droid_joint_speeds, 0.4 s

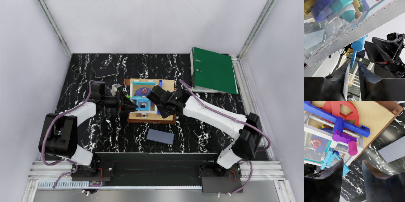R joints 56 91 82 -62 29 115, 248 -28 198, 57 -3 -82, -74 -46 -49, 34. L joints -8 87 41 -1 65 -63, 261 99 171, 16 -94 -29, 32 -23 92, 17. Camera -178 10 968, 51 1 -86, 0 -100 -1

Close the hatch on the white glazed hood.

[0.00, 0.00, 0.00, 0.00, 0.00, 0.00, 0.61, -0.01, 0.05, 0.01, 0.04, 0.00, 0.38, 0.81]
